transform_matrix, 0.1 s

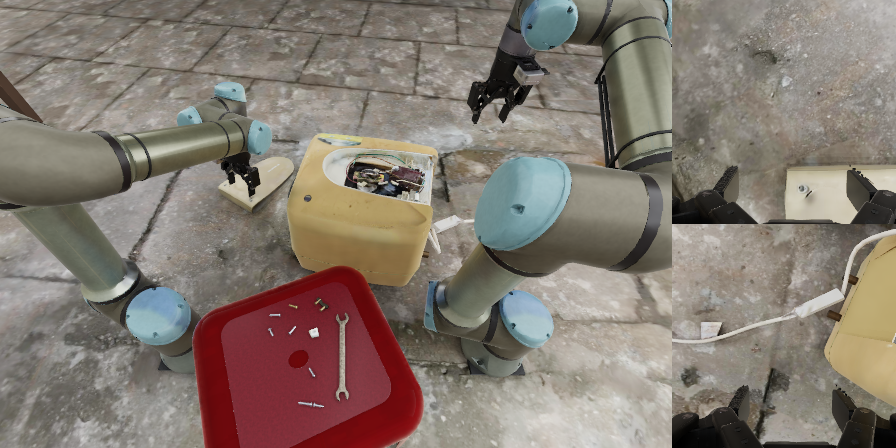R 451 -377 399, -1 0 -100, -17 99 0, 70. L 448 317 140, -19 10 -98, 59 81 -3, 88. Camera -271 1 888, 61 1 -79, 1 -100 -1
right matrix: -0.986 -0.167 -0.007 0.451 -0.167 0.986 0.002 -0.377 0.007 0.003 -1.000 0.399; gripper: 0.070
left matrix: -0.789 0.586 -0.186 0.448 0.578 0.810 0.098 0.317 0.208 -0.030 -0.978 0.140; gripper: 0.088

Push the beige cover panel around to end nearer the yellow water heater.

right matrix: -0.986 -0.166 -0.008 0.451 -0.166 0.986 0.002 -0.377 0.008 0.003 -1.000 0.399
left matrix: -0.786 0.569 -0.243 0.460 0.564 0.820 0.095 0.367 0.253 -0.062 -0.965 0.077
